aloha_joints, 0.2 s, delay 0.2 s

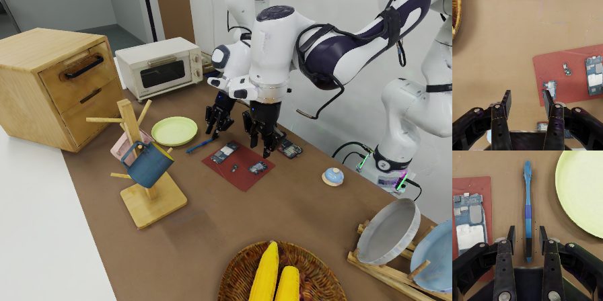R joints 12 4 18 -141 -60 163 82, 484 -82 37, 53 4 -85, 9 -100 1, 35. L joints -20 -2 -4 -117 -1 114 -18, 512 210 177, 0 1 -100, -1 -100 -1, 50. Camera 898 574 638, -44 -60 -67, -80 59 0
[-0.344, -0.028, -0.065, -2.048, -0.019, 1.998, -0.321, 0.56, 0.205, 0.067, 0.309, -2.456, -1.052, 2.843, 1.439, 0.39]

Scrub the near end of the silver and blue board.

[-0.344, -0.028, -0.065, -2.048, -0.019, 1.998, -0.321, 0.56, 0.205, 0.094, 0.302, -2.447, -1.113, 2.852, 1.492, 0.39]
